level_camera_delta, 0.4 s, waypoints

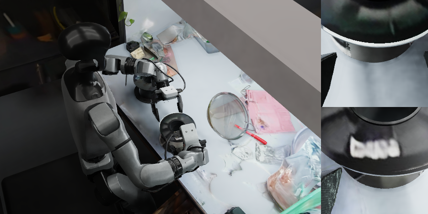R 81 1150 798, -25 64 72, 95 2 32, 82. L 33 1147 922, 21 69 -69, -94 -4 -33, 82. Camera 1199, 0 76 64, 100 0 0

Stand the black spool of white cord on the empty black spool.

R498496510503498500500 L508497476499505496500
